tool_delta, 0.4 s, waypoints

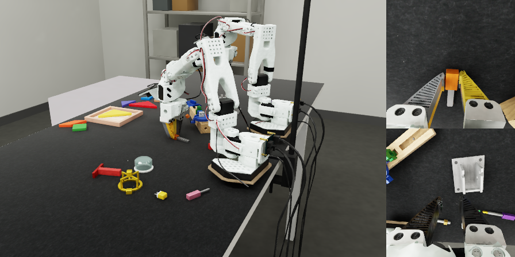R 97 227 1043, -2 100 1, 35 0 94, 15. L -41 327 847, -1 100 0, 51 1 86, 13. Camera 340, 0 35 94, 100 0 0

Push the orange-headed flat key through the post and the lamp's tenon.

R500500501499501498499 L503497497500499500515
